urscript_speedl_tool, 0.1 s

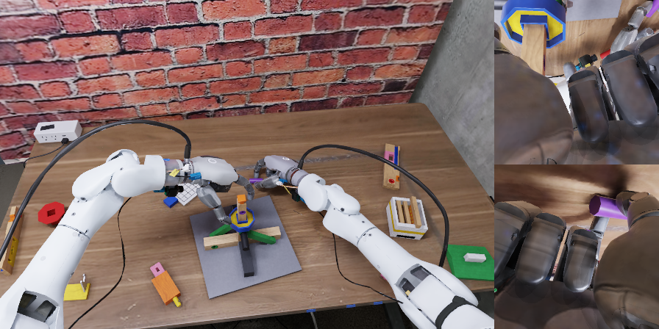R 28 864 666, -50 87 6, -10 1 -99, 13, tips -52 -155 227, -52 -175 228, -26 -147 132, -5 -150 127, 11 -158 120. L -29 713 464, 20 97 -16, 59 1 81, 73, tips -84 127 218, -83 213 217, -34 149 119, -14 153 120, 4 157 115. Camera 873, 0 76 65, 100 0 0

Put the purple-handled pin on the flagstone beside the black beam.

speedl(in_tool([-0.038, 0.031, -0.127, -0.02, -0.22, 0.00]), a=5) # right
rq_move(255) # right
set_thumb([0.000, 0.000, 0.000]) # right
set_index([0.000, 0.000, 0.000]) # right
set_middle([0.000, 0.000, 0.000]) # right
set_ring([0.000, 0.000, 0.000]) # right
set_little([0.000, 0.000, 0.000]) # right
speedl(in_tool([0.000, 0.000, 0.000, 0.00, 0.00, 0.00]), a=5) # left
rq_move(49) # left
set_thumb([0.000, 0.000, 0.000]) # left
set_index([0.000, 0.000, 0.000]) # left
set_middle([0.000, 0.000, 0.000]) # left
set_ring([0.000, 0.000, 0.000]) # left
set_little([0.000, 0.000, 0.000]) # left
